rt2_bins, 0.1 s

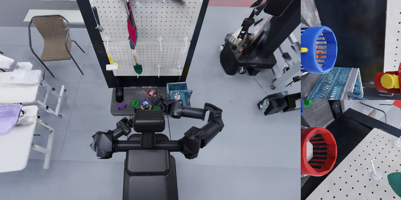R 481 -24 303, 82 46 -33, 57 -66 49, 62. L 473 39 121, 86 -47 -18, -48 -88 -3, 62. Camera -184 -17 1480, 46 1 -89, 0 -100 0

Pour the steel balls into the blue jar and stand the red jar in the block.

0 130 128 129 121 125 133 205 124 131 136 130 127 127 205
